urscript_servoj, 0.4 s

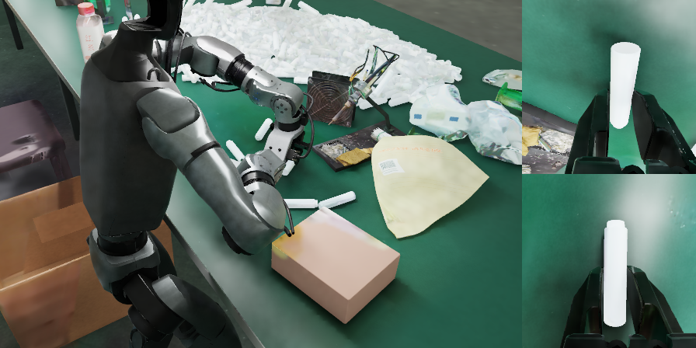R joints -27 -60 45 -42 -7 33 65, 123 -85 12, -18 42 -89, 93 36 -1, 17. L joints -94 21 -93 25 9 11 -71, 317 6 19, 14 9 -99, -55 84 0, 17. Camera -211 -748 693, 40 68 -61, 86 -51 0
servoj([-0.4754, -1.0546, 0.7897, -0.7349, -0.1160, 0.5827, 1.1345]) # right
rq_move(202) # right
servoj([-1.6366, 0.3594, -1.6256, 0.4397, 0.1615, 0.1924, -1.2360]) # left
rq_move(202) # left

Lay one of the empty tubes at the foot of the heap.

servoj([-0.4799, -1.0608, 0.7663, -0.7654, -0.0977, 0.6049, 1.1471]) # right
rq_move(227) # right
servoj([-1.6420, 0.3733, -1.6225, 0.4178, 0.1529, 0.1977, -1.2471]) # left
rq_move(225) # left
